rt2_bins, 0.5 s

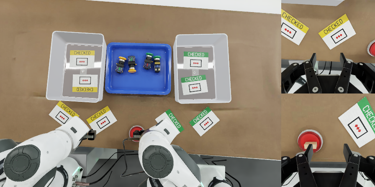R 280 -38 115, 1 -1 -100, 2 -100 1, 63. L 267 243 142, 0 0 -100, 6 -100 0, 62. Camera 403 12 805, 6 1 -100, 7 -100 0

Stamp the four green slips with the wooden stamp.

0 137 101 138 128 128 128 73 128 128 128 128 128 128 75
